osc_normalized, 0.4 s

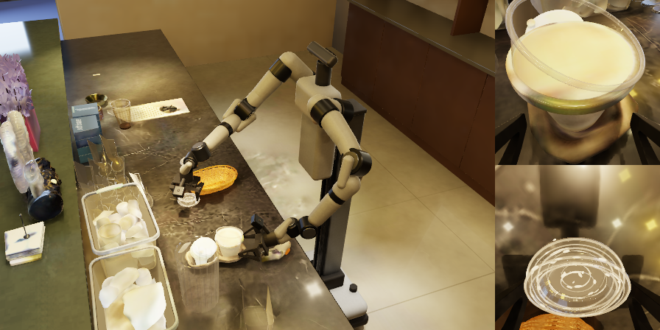R 543 -52 33, 1 1 -100, 84 -54 1, 83. L 432 324 63, 85 -38 -36, -40 -92 2, 89. Camera 831 1502 1261, -28 -78 -56, -94 34 0

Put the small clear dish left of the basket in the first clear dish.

[0.006, 0.006, 0.004, 0.000, 0.000, 0.000, -0.78, 0.108, -0.040, 0.000, 0.003, 0.002, 0.002, -0.98]
